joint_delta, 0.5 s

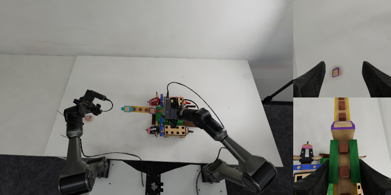R joints 39 73 -61 17 39 -67, 253 -36 250, 42 57 -70, 87 -4 49, 42. L joints 16 65 -55 -11 50 42, 294 349 222, 59 5 -81, -29 -92 -26, 60. Camera -81 34 996, 48 3 -88, 4 -100 -1

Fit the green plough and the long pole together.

R556611337536567516458 L581548508518515453499
